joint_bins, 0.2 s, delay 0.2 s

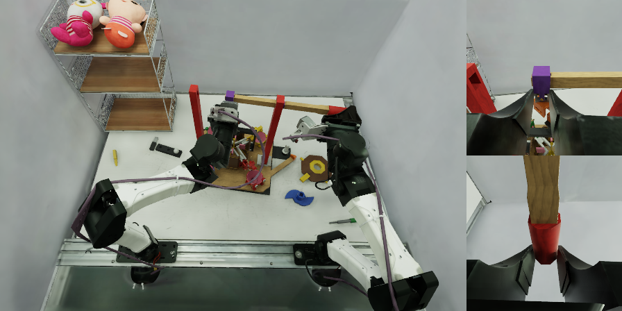R joints 14 53 50 1 22 -89, 334 -317 374, 99 -13 -1, 1 0 100, 30. L joints -54 85 60 45 -44 15, 359 34 368, 96 -13 26, -13 -99 -1, 23. Camera -160 31 953, 51 -2 -86, 1 -100 3

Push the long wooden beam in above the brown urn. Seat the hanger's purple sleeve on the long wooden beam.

131 129 128 129 131 128 0 128 128 128 128 128 128 0
